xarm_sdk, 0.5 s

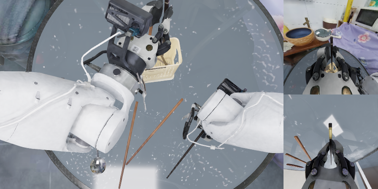R 345 -139 14, 4 -2 -100, -55 -83 -1, 6. L 508 16 370, 90 -42 -5, -42 -90 9, 6. Camera 212 30 943, 22 2 -97, 10 -100 0
right.set_servo_cartesian([344.9, -139.2, 13.6, -179.7, -2.8, -33.7])
right.set_gripper_position(44)
left.set_servo_cartesian([508.2, 16.4, 370.2, 121.6, -84.3, 33.4])
left.set_gripper_position(44)

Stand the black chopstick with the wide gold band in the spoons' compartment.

right.set_servo_cartesian([349.2, -135.9, 59.0, -174.2, -8.8, -26.2])
right.set_gripper_position(0)
left.set_servo_cartesian([506.7, 16.8, 288.0, 126.7, -83.8, 28.3])
left.set_gripper_position(0)
